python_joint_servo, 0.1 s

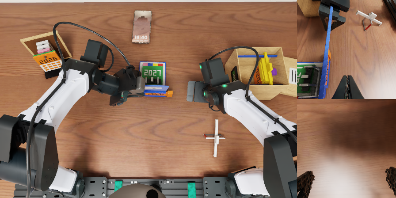R joints 17 88 46 -25 6 20, 322 -179 66, 39 -1 -92, -7 -100 -2, 93. L joints -16 93 61 -44 53 73, 275 47 164, -6 -81 -59, -100 6 2, 0. Camera 3 20 883, 34 0 -94, 0 -100 0
right.servo_j([0.299, 1.534, 0.800, -0.435, 0.110, 0.345])
right.gripper.move(0.093)
left.servo_j([-0.271, 1.624, 1.066, -0.767, 0.930, 1.266])
left.gripper.move(0.000)

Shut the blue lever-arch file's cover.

left.servo_j([-0.240, 1.730, 1.280, -0.871, 0.871, 1.310])
